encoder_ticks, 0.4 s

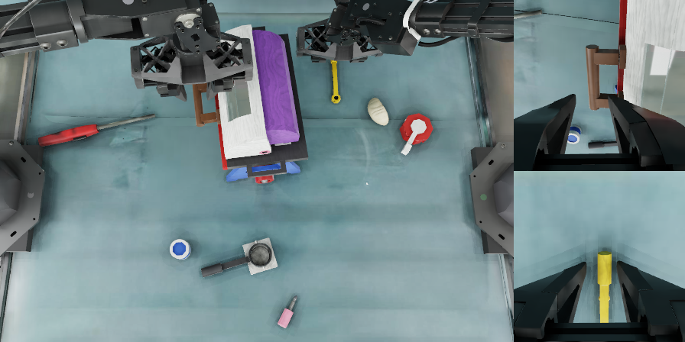R joints -35 21 18 -19 42 66, 283 -141 19, 29 1 -96, 1 -100 -1, 26. L joints 17 10 -2 1 83 -79, 125 91 186, 1 6 -100, 12 -99 -6, 28. Camera -155 2 783, 26 0 -97, 1 -100 0
1651,2293,2256,1835,2524,2801,26,2246,2162,2031,2054,2995,1145,28

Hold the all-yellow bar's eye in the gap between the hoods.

1649,2294,2257,1834,2523,2801,0,2246,2162,2031,2054,2995,1145,30
